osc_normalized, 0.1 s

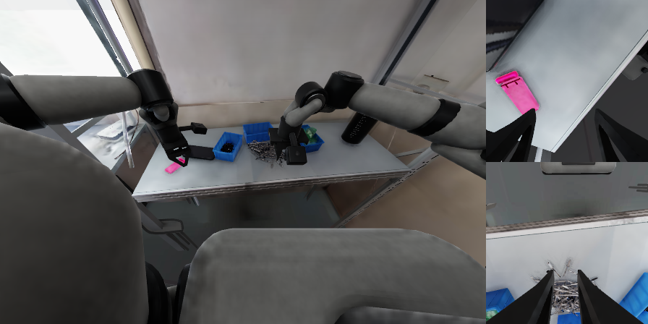R 386 -65 119, 1 -1 -100, 1 100 -1, 23. L 405 278 93, 0 0 -100, -81 -58 0, 59. Base. Camera 65 61 429, 69 0 -72, 0 -100 0

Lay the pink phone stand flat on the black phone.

[0.000, 0.000, 0.000, 0.000, 0.000, 0.000, 0.49, 0.000, 0.000, 0.000, 0.000, 0.000, 0.000, -0.34, 0.029, -0.011, 0.000]
